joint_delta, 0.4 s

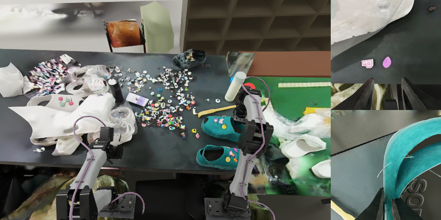R joints -11 135 122 -82 6 97, 428 -380 106, -9 -9 -99, -95 31 6, 6. L joints 4 67 38 -44 1 4, 230 293 96, 29 1 -96, 0 -100 -1, 34. Camera -93 17 1007, 55 2 -83, 4 -100 0

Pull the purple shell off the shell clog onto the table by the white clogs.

R500497524504507491494 L501483544439503500501
